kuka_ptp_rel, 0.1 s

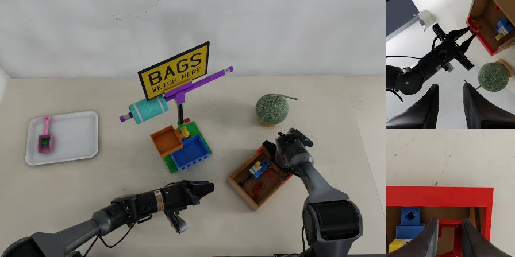R joints 6 99 -58 -12 51 62, 312 -317 86, 5 -19 -98, -76 -65 8, 23. L joints -46 83 -33 42 -38 94, 207 -51 227, 30 -92 -27, 43 38 -82, 24. Camera -2 -7 1046, 43 -1 -90, -2 -100 0

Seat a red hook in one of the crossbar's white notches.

R: PTP_REL {A1 -0.01, A2 -0.06, A3 0.13, A4 -0.02, A5 -0.06, A6 0.02}
R: GRIP(0.0)
L: GRIP(23.8)
